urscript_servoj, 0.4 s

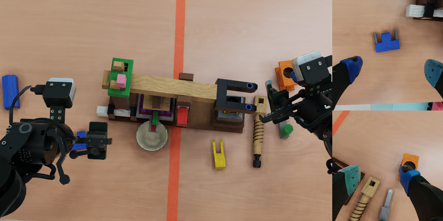R joints 26 53 -63 75 61 2 -1, 347 -199 112, 71 34 -62, 40 -92 -4, 45. L joints -5 -47 36 101 -54 30 55, 238 174 90, 28 -10 -95, -4 -100 9, 78. Camera 44 4 914, 29 1 -96, 3 -100 0
servoj([0.4475, 0.9208, -1.0937, 1.3122, 1.0590, 0.0408, -0.0197]) # right
rq_move(132) # right
servoj([-0.0824, -0.8154, 0.6330, 1.7696, -0.9368, 0.5216, 0.9516]) # left
rq_move(40) # left

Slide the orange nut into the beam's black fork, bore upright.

servoj([0.4451, 0.7662, -1.0794, 1.0651, 1.0820, -0.0354, 0.0215]) # right
rq_move(129) # right
servoj([-0.2408, -0.6853, 0.6771, 1.5831, -0.8734, 0.5952, 1.1593]) # left
rq_move(39) # left
